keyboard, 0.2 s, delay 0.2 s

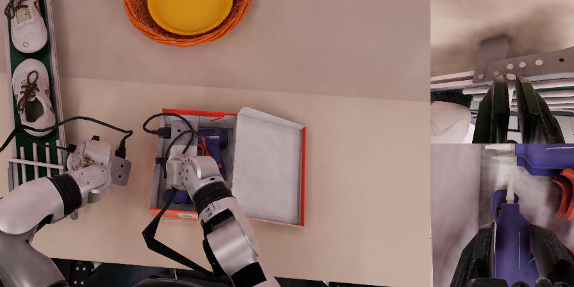R -73 958 272, -12 94 32, 99 13 -1, 30. L -276 918 257, -45 88 15, -16 8 -98, 6. Camera 1002, 0 95 32, 100 0 0

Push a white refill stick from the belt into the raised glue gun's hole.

R> d5 r26 w2 k4 e2 j3 x30 L> a2 r20 x6
